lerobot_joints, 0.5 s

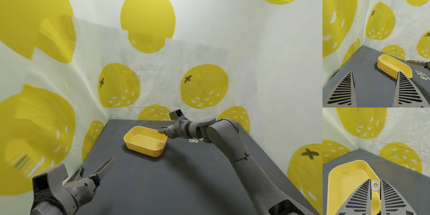R joints -55 -15 -20 -117 15 -66 14, 491 25 115, 67 53 -52, 62 -79 -1, 25. L joints 142 -18 -10 -167 -17 30 -12, 210 264 164, 93 1 -36, 13 -94 31, 119. Base. Camera -123 25 584, 88 0 -47, 0 -100 0
{"right_j1.pos": -54.5, "right_j2.pos": -15.2, "right_j3.pos": -20.1, "right_j4.pos": -117.4, "right_j5.pos": 15.2, "right_j6.pos": -65.9, "right_j7.pos": 14.5, "right_grip.pos": 21, "left_j1.pos": 141.6, "left_j2.pos": -18.3, "left_j3.pos": -9.7, "left_j4.pos": -167.3, "left_j5.pos": -17.0, "left_j6.pos": 30.3, "left_j7.pos": -11.6, "left_grip.pos": 99, "forward.pos": 0.0, "left.pos": 0.0, "turn_left.pos": 0.0}

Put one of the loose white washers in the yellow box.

{"right_j1.pos": -49.8, "right_j2.pos": -10.5, "right_j3.pos": -27.4, "right_j4.pos": -109.8, "right_j5.pos": 14.7, "right_j6.pos": -65.9, "right_j7.pos": 11.1, "right_grip.pos": 16, "left_j1.pos": 141.6, "left_j2.pos": -18.3, "left_j3.pos": -9.7, "left_j4.pos": -167.3, "left_j5.pos": -17.0, "left_j6.pos": 30.3, "left_j7.pos": -11.6, "left_grip.pos": 99, "forward.pos": -0.1, "left.pos": -0.2, "turn_left.pos": 0.0}
